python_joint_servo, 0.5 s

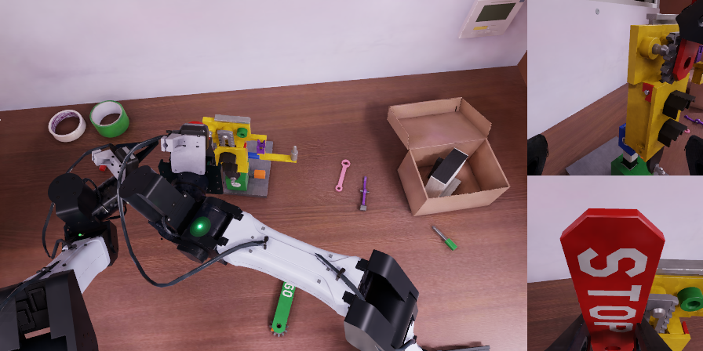R joints 56 113 101 -22 64 30, 398 86 307, 95 -18 -25, -19 -98 1, 28. L joints 9 98 44 55 64 -1, 416 169 241, 58 -82 2, -82 -58 1, 84. Camera -1 1 919, 47 -3 -88, -9 -100 -2
right.servo_j([0.985, 1.966, 1.770, -0.390, 1.116, 0.528])
right.gripper.move(0.028)
left.servo_j([0.157, 1.709, 0.772, 0.961, 1.124, -0.025])
left.gripper.move(0.084)

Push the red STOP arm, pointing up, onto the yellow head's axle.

right.servo_j([0.986, 1.968, 1.783, -0.398, 1.127, 0.531])
right.gripper.move(0.000)
